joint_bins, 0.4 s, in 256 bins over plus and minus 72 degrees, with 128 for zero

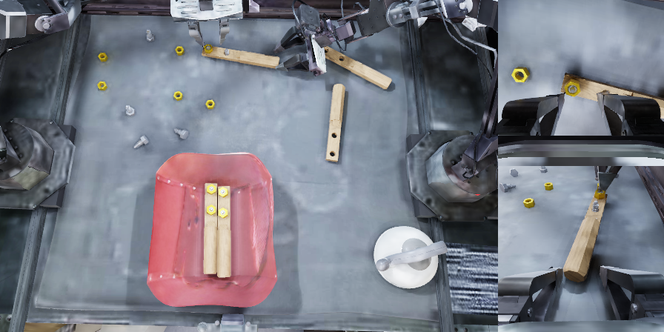R joints -58 29 26 92 49 -138, 289 -87 22, -9 84 -53, 100 10 -1, 40. L joints 39 34 -15 -1 70 -58, 309 76 56, 0 -1 -100, 11 -99 1, 34. Camera -246 -27 831, 30 1 -95, 3 -100 0

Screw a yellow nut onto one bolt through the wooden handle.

128 128 128 128 128 128 161 128 126 133 128 125 118 144
